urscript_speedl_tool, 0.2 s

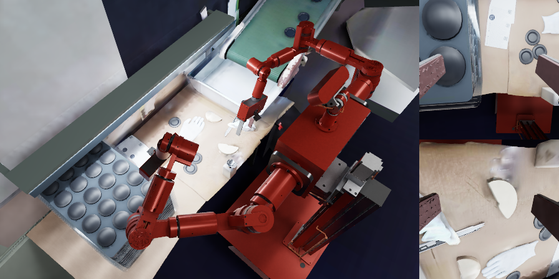R 165 1162 793, -21 93 -29, -63 -36 -69, 94. L -183 960 490, -21 95 24, 63 -5 77, 94. Camera 1281, 0 85 53, 100 0 0

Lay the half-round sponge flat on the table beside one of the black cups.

speedl(in_tool([-0.054, 0.050, -0.204, -0.76, 0.47, 1.70]), a=5) # right
rq_move(0) # right
speedl(in_tool([0.000, 0.000, 0.000, 0.00, 0.00, 0.00]), a=5) # left
rq_move(0) # left
